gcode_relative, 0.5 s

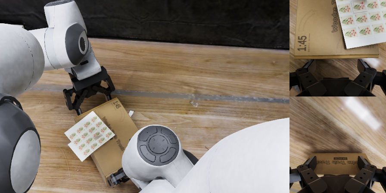R 465 62 58, 26 18 -95, -58 81 0, 85. L 653 198 64, -26 -19 -95, -59 81 0, 85. Camera 152 7 794, 61 5 -79, 8 -100 0

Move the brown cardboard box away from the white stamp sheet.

T1 G91 G1 X0.3 Y-0.3 Z5.1 A0.4 B0.2 C-0.2 S84.9
T2 G91 G1 X0.1 Y-0.4 Z5.7 A0.2 B-0.2 C-0.2 S84.9
